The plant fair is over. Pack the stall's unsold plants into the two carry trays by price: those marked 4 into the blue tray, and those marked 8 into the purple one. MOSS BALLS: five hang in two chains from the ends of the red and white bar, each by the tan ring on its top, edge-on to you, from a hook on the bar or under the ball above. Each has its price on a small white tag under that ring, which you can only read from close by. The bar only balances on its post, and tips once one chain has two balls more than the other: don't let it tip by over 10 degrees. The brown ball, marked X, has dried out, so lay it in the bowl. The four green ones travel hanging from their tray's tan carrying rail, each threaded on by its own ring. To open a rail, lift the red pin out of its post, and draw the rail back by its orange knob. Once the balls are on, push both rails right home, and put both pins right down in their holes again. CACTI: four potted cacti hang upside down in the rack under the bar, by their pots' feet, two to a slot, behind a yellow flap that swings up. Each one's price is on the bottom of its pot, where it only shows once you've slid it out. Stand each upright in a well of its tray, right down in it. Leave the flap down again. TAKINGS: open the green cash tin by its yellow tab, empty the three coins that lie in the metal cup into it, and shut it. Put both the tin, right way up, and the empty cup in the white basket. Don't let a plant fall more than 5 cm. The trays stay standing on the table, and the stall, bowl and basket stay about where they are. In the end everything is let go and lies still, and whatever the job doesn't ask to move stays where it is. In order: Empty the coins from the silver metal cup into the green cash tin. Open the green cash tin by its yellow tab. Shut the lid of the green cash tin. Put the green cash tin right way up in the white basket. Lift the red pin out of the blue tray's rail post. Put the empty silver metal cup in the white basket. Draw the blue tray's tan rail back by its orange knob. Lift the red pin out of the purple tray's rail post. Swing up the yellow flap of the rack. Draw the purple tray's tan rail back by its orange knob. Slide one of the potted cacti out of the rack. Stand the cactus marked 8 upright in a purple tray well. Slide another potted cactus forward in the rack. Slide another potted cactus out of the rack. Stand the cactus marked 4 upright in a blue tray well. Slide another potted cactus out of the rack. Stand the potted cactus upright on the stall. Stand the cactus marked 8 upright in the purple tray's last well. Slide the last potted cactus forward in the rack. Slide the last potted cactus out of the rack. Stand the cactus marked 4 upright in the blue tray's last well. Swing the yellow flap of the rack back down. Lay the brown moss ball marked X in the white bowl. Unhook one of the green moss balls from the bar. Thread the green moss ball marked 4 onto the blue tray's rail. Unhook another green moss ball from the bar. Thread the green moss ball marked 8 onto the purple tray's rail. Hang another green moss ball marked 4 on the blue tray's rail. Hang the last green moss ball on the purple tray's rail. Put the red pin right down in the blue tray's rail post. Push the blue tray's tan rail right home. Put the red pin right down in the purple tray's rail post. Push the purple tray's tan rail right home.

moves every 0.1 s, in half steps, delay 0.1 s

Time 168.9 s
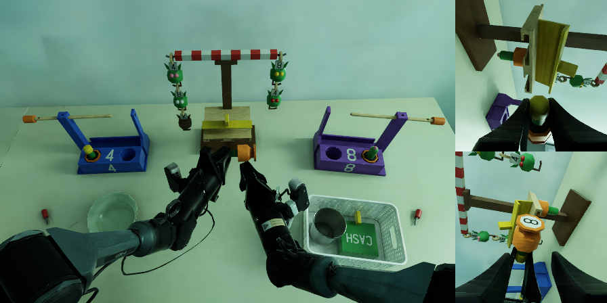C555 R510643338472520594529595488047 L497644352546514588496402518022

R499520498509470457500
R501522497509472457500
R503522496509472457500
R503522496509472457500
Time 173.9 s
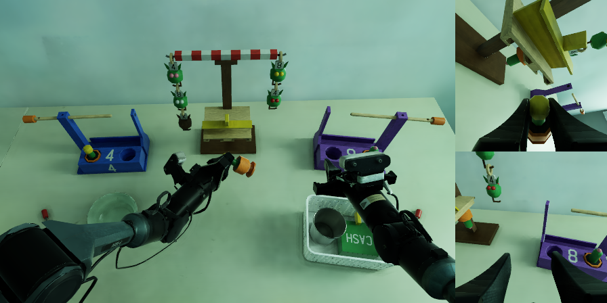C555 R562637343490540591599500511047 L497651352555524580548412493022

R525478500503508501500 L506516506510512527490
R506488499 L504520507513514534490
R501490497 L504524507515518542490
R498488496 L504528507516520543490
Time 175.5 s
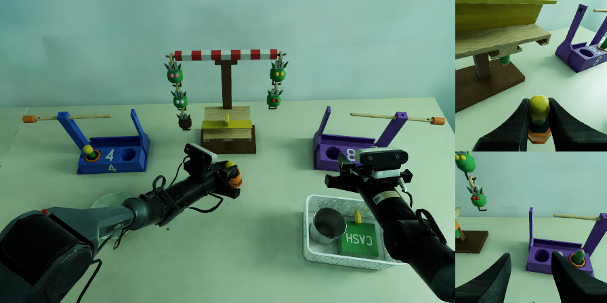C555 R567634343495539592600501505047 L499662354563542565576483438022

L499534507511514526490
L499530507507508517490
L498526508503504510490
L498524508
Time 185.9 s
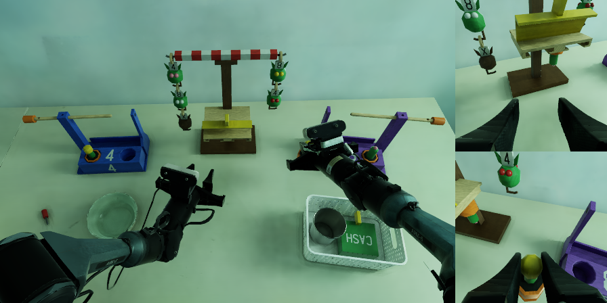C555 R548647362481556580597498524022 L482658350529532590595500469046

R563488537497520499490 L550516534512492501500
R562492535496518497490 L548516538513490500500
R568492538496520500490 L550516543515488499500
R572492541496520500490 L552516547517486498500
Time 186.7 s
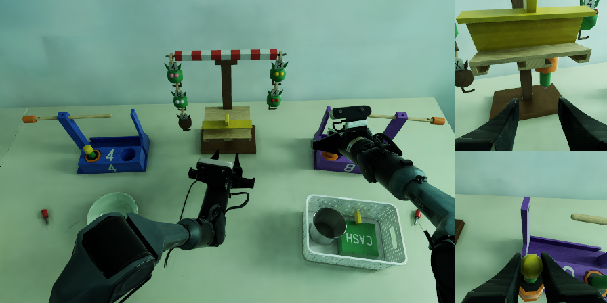C555 R568652372498564577600498504022 L496662364518516597598501481046

R520490516504504500490 L527512517508492498500
R517486516 L523510513506494499500
R516482517504504500490 L522510511506494499500
R514478518507504501490 L521510509506496499500
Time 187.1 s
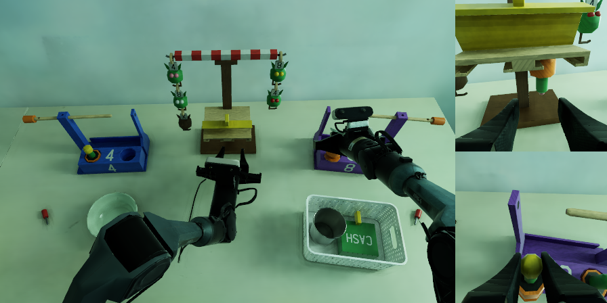C555 R570655373499566575600498503022 L500663368514510598599500486046

R514478518507504501490 L521510509506496499500
R514482518506504499490 L518512508504496498500
R513478516506502499490 L516510505
R509474513506502499490 L512510501
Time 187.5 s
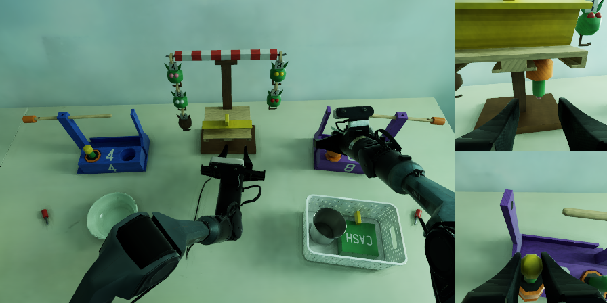C555 R571656374500567575600498501022 L502664370512507599599498488046

R508472511506502499490 L510508497
R507472510506500499490 L510508497
R506476508506500499490 L510508497
R506476508506500499490 L510508497
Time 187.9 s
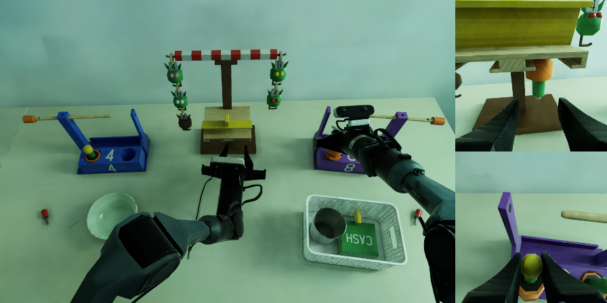C555 R572656375501566575600498501022 L502664370512507599599498488046

R506478506506502499490 L507506496
R503482505 L504504498
R502486504
R501488502
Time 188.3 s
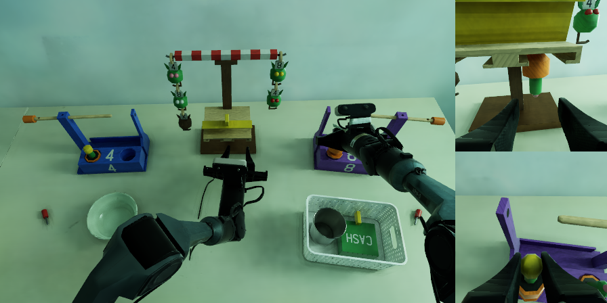C555 R573654376501565576600498500022 L503665370512507599599499488046

R500490500
R500494500
hold
hold
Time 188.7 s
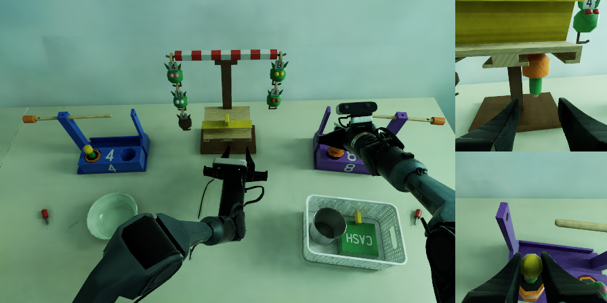C555 R573653376502564576600498500022 L503665370512507599599499488046

hold
hold
hold
hold
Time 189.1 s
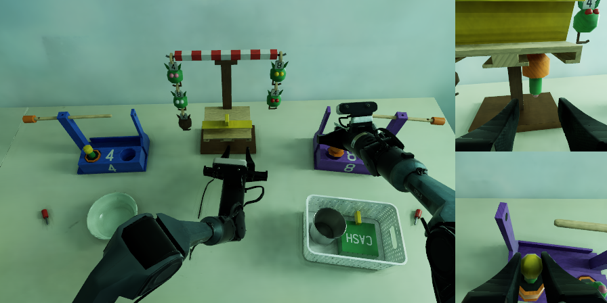C555 R573653376502564576600497500022 L503665370512507599599499488046

hold
hold
R497510499 L501502520
R497518499499498498490 L504502541500498500500
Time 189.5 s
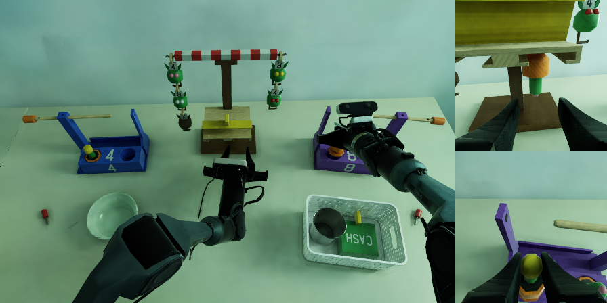C555 R573653376502564577600498500022 L503665370512507599599499488046

R497526499497496499490 L503506557
R497532499 L499510562
R500532500 L497512545
R502528499 L500512538
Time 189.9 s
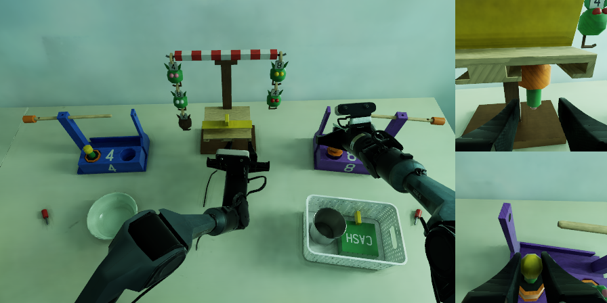C555 R572654377500563578600497502022 L504665377510506599599498490046

R504522498 L504508537499502503500
R504520498 L504508534
R505520497 L503508530
R504518503 L500506521
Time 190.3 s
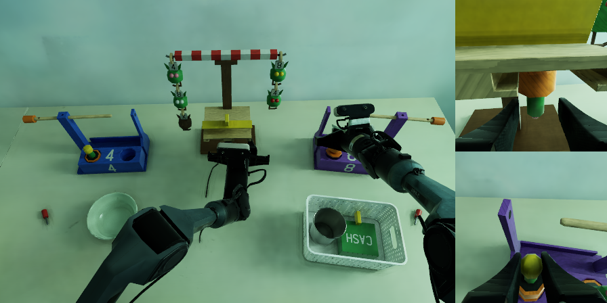C555 R572655377500564577600497502022 L505666383510505599600498490046

R503512510 L499504512
R500506513 L501504506
R499498512 L503502505
R499496507 L501502506
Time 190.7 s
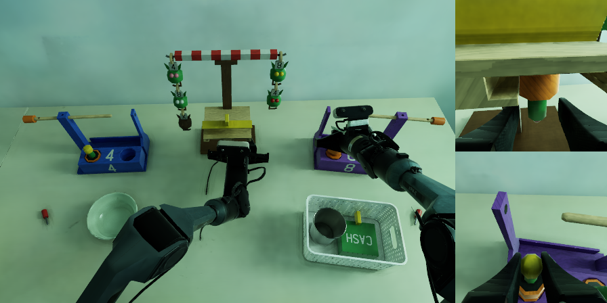C555 R573658377500565576600497502022 L505666384510505599600498490046

R500502504 L500504504498502501470
R499508503 L500504504498502501470
R499510503 L499502503498502501484
R498508501
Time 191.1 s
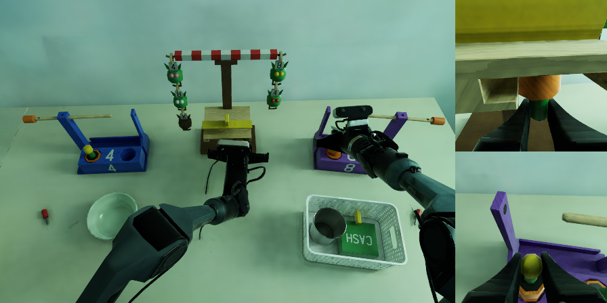C555 R573658378500565576600498502022 L505666385511506599599499489020

hold
hold
L500500500500500500506
hold
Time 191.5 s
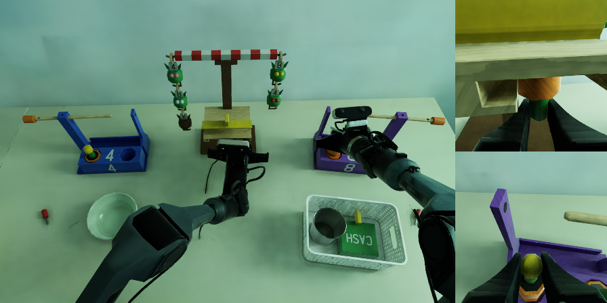C555 R572659378500565576600497502022 L505666385511506599599499489020

hold
R499504494511500503490 L500502475
R498506488522498507490 L501504454
R499506489519498506490 L498502458
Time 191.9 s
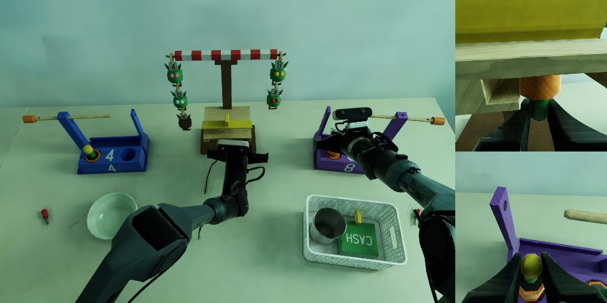C555 R573660377499563578600498503022 L504666384511506599599500489020

R497502490519502501490 L504502452
R494502489519502497490 L506502452
R496504488518502495490 L503502451
R497504490514502497490 L502502458
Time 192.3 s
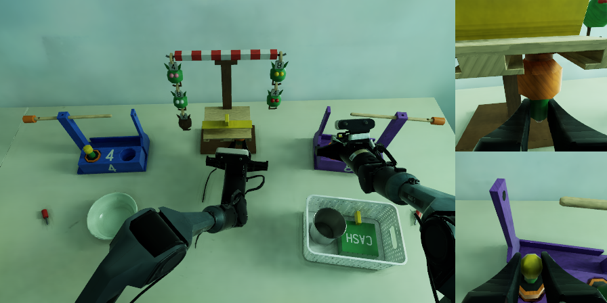C555 R573661375499554584600500502022 L504666378511506599599500489020

R495510496510500497490 L501502472
R494516497505498497490 L500502484
R495520498 L501502488
R493524499502498499490 L499500489
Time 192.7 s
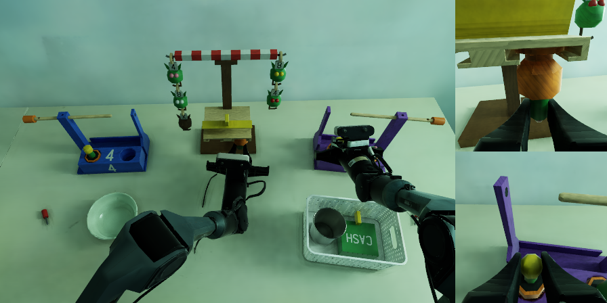C555 R573661374500548588600498501022 L505666375512506599599500488020

R493528499 L499502489
R495528498502498499490 L499502489
R495514498 L500500491
R495506498 L500500496
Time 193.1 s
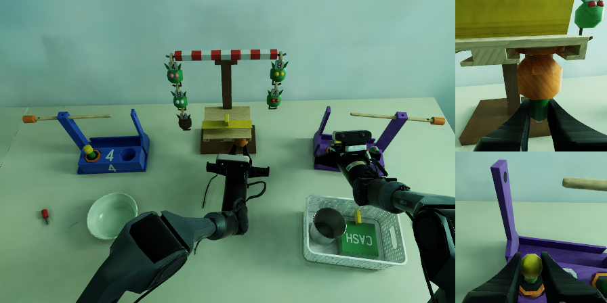C555 R573665374500548588600498501022 L505666374511506599599500489020

R496502500
R496500500
R496500500500500500523 L500500500499500498538
R496500500500500500522 L500500500499500498538
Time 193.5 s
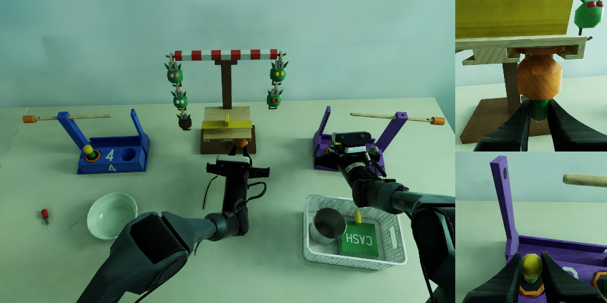C555 R573666374500547588600498501026 L504667373511506599599500489027

R497500499500500500514 L500498500499500498524
L501496502500500500505
L501496502
L501496502
